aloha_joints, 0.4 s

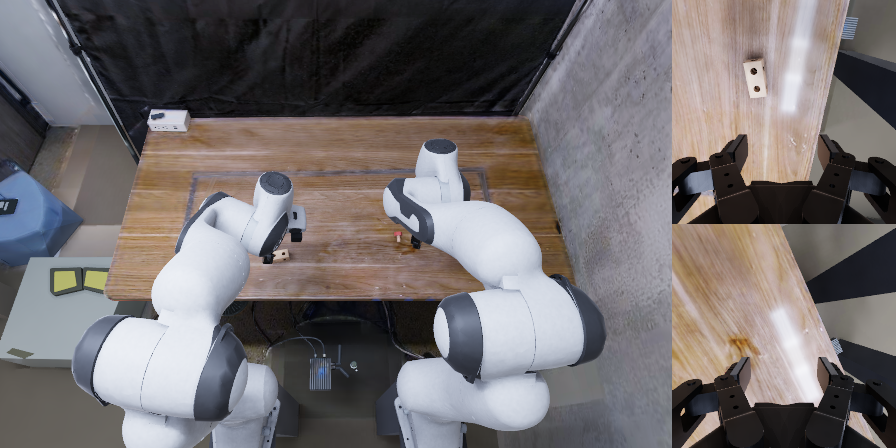R joints -3 -7 5 -141 -1 123 74, 415 -240 203, -19 -3 -98, -88 45 16, 60. L joints 1 -14 -15 -152 11 134 19, 390 192 190, -1 21 -98, -100 -8 0, 62. Camera -91 2 1246, 46 0 -89, -1 -100 0
[0.021, -0.250, -0.261, -2.655, 0.194, 2.342, 0.331, 0.73, -0.057, -0.128, 0.090, -2.463, -0.012, 2.148, 1.287, 0.71]

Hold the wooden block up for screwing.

[0.036, 0.044, -0.317, -2.509, 0.409, 2.383, 0.055, 0.73, -0.055, 0.157, 0.097, -2.273, -0.031, 2.150, 1.504, 0.71]
